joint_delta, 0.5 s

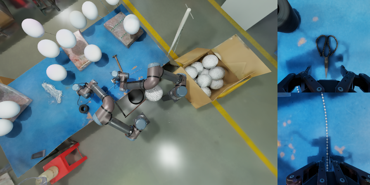R joints -43 -143 -74 -53 90 142, 608 179 21, -1 -1 -100, 100 -8 -1, 17. L joints 104 -37 65 -119 -90 113, 731 599 67, 0 0 -100, 99 -14 0, 88. Camera 134 157 1486, 12 -5 -99, -61 -79 -4

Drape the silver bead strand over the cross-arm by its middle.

R500493501507499499501
